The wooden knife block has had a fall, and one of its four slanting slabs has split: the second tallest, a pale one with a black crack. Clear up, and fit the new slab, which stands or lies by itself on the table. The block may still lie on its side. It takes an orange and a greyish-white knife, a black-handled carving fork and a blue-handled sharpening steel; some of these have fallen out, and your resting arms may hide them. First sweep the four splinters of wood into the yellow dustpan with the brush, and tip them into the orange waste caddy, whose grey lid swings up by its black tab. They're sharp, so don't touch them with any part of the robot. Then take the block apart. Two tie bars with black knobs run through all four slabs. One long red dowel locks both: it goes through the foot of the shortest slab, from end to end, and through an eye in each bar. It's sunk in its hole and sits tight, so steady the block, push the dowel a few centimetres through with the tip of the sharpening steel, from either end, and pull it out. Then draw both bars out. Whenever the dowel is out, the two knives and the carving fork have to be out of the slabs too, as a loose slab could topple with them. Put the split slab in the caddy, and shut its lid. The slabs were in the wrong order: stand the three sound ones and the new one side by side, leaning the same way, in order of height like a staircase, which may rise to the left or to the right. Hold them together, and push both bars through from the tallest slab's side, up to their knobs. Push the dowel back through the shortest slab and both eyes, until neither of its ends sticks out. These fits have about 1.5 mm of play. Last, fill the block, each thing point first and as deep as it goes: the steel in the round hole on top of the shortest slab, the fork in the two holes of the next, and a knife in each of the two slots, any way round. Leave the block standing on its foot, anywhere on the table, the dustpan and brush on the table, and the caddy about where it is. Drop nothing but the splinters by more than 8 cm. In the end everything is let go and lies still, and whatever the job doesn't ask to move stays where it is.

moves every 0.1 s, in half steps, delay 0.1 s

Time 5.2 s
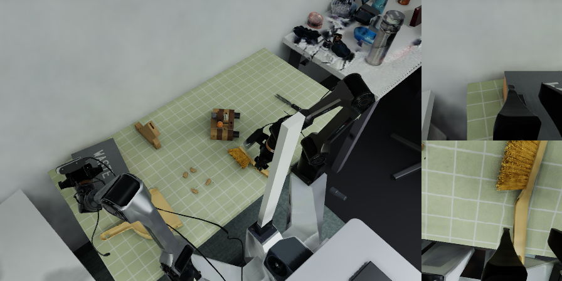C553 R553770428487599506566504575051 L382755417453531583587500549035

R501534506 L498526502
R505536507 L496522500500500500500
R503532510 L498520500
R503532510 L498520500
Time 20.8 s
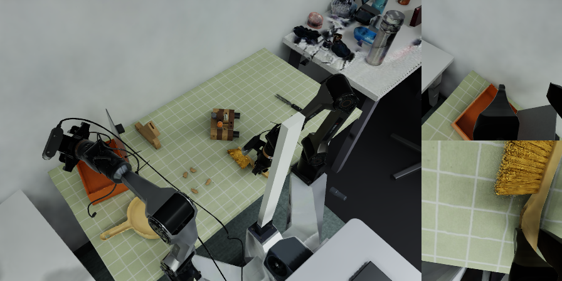C553 R552782429487599505565505576022 L391712402434553553528451583057

L497556428498468464500
L501564427495468462500
L508568431493468463500
L512570430493468463500
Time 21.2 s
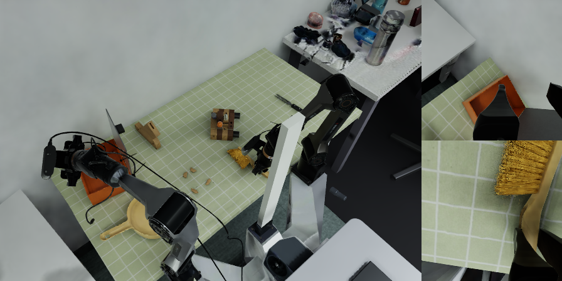C553 R552782429487599505565505576022 L391720392437565543505449586057

L518574433493468463500
L522578433491468463500
L518556451493478473500
L522556453491480473500
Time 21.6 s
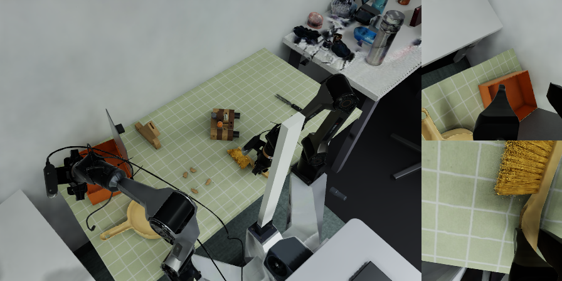C553 R552782429487599505565505576022 L395730383445577531480452585057

L526562452490478471500
L523556459491482475500
L531562456489480473500
L537564453486480469500
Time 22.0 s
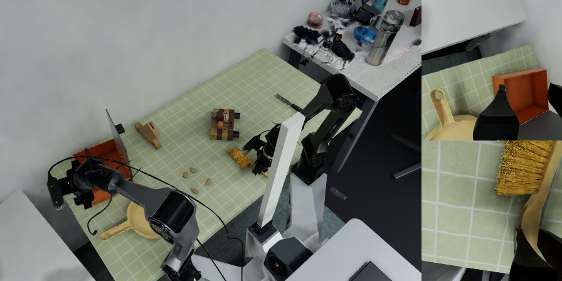C553 R552782429487599505565505576022 L400738377453585523465458584057

L533558458489482473500
L541560457486484471500
L547564458486484469500
L548560462486486471500
